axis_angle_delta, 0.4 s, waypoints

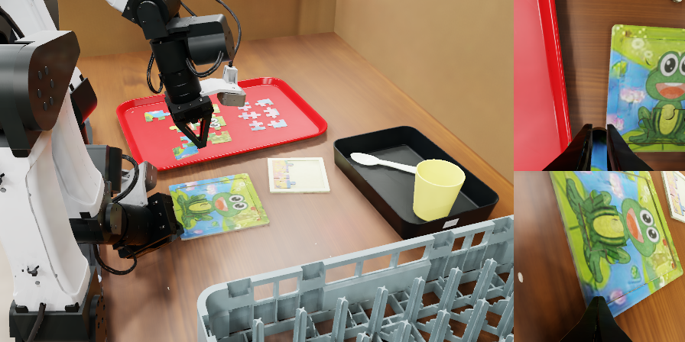R 155 0 18, 64 45 -62, 76 -31 57, 0. L 226 153 83, 20 -6 -98, 3 -100 7, 12. Camera 101 -631 570, 23 78 -58, 96 -28 0

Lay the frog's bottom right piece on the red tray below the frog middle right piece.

right position: -0.4 -0.3 -0.6; rotation: -0.53 0.68 0.50 2.0
left position: -0.1 6.0 -0.3; rotation: 0.83 -0.44 -0.34 4.3; gripper: 0.7
